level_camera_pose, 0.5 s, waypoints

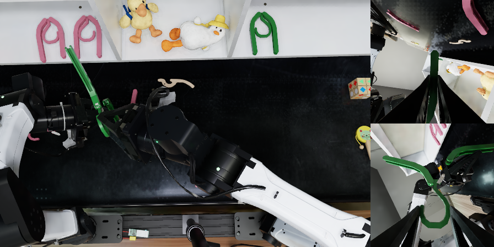R -140 587 143, -87 37 32, 22 88 -42, 46. L -178 741 209, 88 42 21, -35 30 88, 11. Camera 891, 1 97 24, 100 -1 0
R465647286413537532522588458046 L455685302588542521465530588011

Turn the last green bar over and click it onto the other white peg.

R465647286413536532522588459001 L455684300589539523463535586000
